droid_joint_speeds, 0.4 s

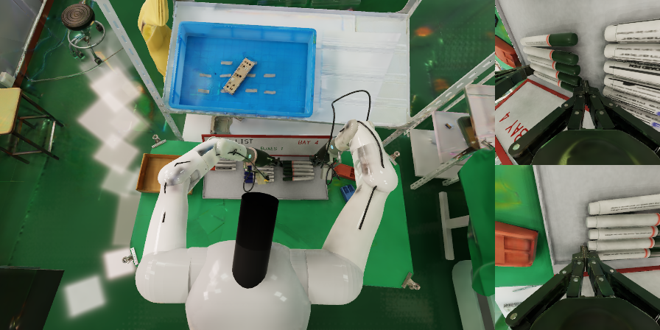R joints 108 -59 -89 33 -83 -73 -90, 469 -319 24, 6 10 -99, 0 100 10, 0. L joints -96 84 85 -43 77 47 72, 467 -154 23, 12 -62 -78, 10 79 -61, 0. Camera 32 10 1247, 33 -1 -94, 1 -100 1

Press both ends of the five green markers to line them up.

[0.00, 0.00, 0.01, -0.10, 0.02, -0.02, -0.10, 1.00, 0.00, -0.03, 0.01, -0.01, -0.04, 0.00, 0.03, 1.00]
